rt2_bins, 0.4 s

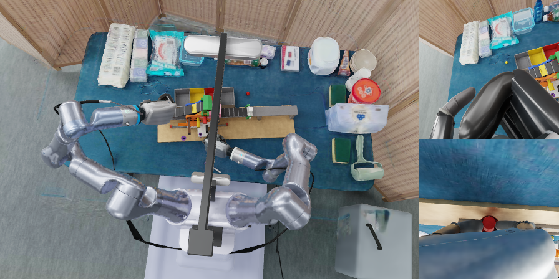R 333 5 32, 71 5 -70, -14 99 -7, 19, tips -10 101 114, -23 125 133, -28 81 85, -45 82 78, -63 85 73. L 310 200 396, 60 33 -73, 2 -92 -39, 38, tips -4 89 125, 14 127 148, 16 84 79, 34 89 74, 51 87 66. Camera -70 -10 1304, 29 3 -96, 9 -100 0

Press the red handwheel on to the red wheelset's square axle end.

0 128 130 128 128 128 128 255 128 128 128 128 128 128 128 128 128 128 128 128 128 128 128 128 128 128 128 128 128 148 128 128 128 128 128 128 128 128 128 128 128 128 128 128 128
